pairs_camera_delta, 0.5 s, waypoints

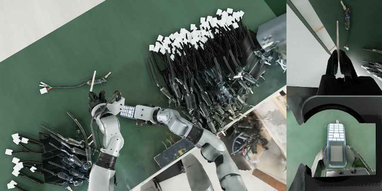R -18 76 976, -67 -1 74, 18 -97 16, 48. L -186 -2 841, -48 -55 69, -12 82 57, 5. Camera 992, 0 -15 -99

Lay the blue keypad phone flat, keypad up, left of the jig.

R: position x=+2 y=+27 z=-39 rotation rx=+0.2 ry=-0.6 rz=-6.7 grip=-45 | L: position x=+0 y=+0 z=+0 rotation rx=+0.0 ry=+0.0 rz=-0.1 grip=-5
